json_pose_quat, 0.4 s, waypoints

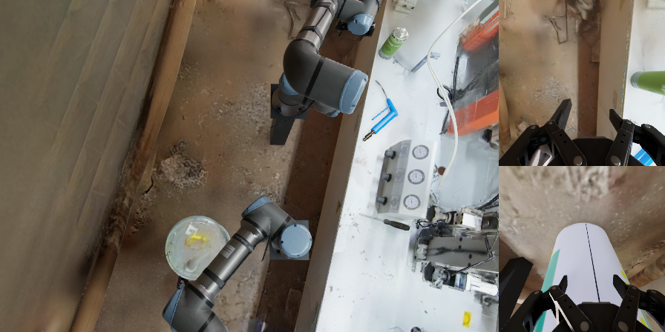R -435 -489 -381, 9 65 -75, -98 19 5, 88. L 245 542 137, 0 0 -100, 97 -22 0, 87. Camera -165 -284 1435, 0 20 -98, 100 2 0
{"right": {"position": [-0.435, -0.489, -0.381], "rotation": [0.255, -0.588, 0.729, 0.241], "gripper": 0.088}, "left": {"position": [0.245, 0.542, 0.137], "rotation": [0.000, -0.782, -0.623, 0.003], "gripper": 0.087}}

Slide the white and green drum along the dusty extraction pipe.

{"right": {"position": [-0.434, -0.481, -0.379], "rotation": [0.261, -0.588, 0.727, 0.241]}, "left": {"position": [0.244, 0.543, 0.137], "gripper": 0.088}}
